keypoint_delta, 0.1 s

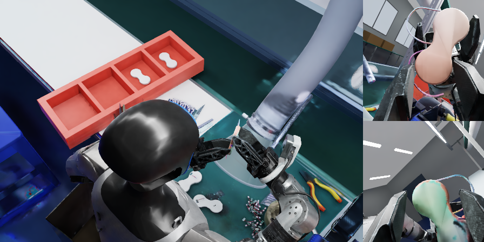R 119 665 452, -65 -48 58, 25 59 77, 53. L 102 713 451, 88 -46 -6, -29 -45 -85, 37. Camera 989, 0 81 59, 100 0 0

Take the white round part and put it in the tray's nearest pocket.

R503502497499497497501502504 L496502501503506513495495491
